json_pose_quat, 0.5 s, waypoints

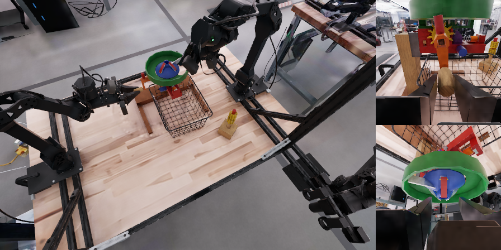R 40 -128 326, 52 49 -70, -70 71 -2, 33. L 109 62 180, -4 -99 -9, -100 4 -2, 19. Camera -445 102 774, 44 -23 -87, -46 -89 1
{"right": {"position": [0.040, -0.128, 0.326], "rotation": [0.364, -0.354, 0.850, 0.138], "gripper": 0.033}, "left": {"position": [0.109, 0.062, 0.180], "rotation": [0.482, 0.508, -0.537, 0.471], "gripper": 0.019}}

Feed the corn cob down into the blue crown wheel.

{"right": {"position": [0.031, -0.136, 0.335], "rotation": [0.362, -0.350, 0.853, 0.140], "gripper": 0.034}, "left": {"rotation": [0.482, 0.507, -0.536, 0.472], "gripper": 0.000}}
